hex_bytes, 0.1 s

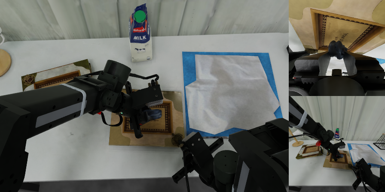R 94 666 171, -52 48 71, -80 1 -60, 0. L 2 639 251, 60 80 7, -21 7 98, 26. Camera 702, -2 90 44, 100 2 0

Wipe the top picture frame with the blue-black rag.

80080080080F80C80FFFF85E8907B1800800800FFF
